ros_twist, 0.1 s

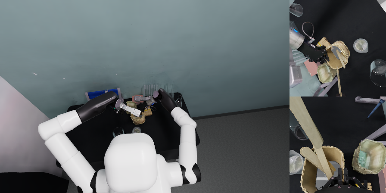R 562 -7 168, 1 69 -73, 99 8 9, 3. L 467 83 332, 34 -18 -92, -80 46 -38, 4. Camera -111 -24 1213, 62 -4 -79, -8 -100 -1

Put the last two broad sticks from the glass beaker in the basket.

right_twist: {linear: {x: 0.000, y: 0.001, z: 0.003}, angular: {x: 0.00, y: 0.00, z: 0.00}}
right_gripper: {position: 0.000}
left_twist: {linear: {x: 0.052, y: -0.057, z: -0.115}, angular: {x: 0.00, y: 0.00, z: 0.00}}
left_gripper: {position: 0.000}
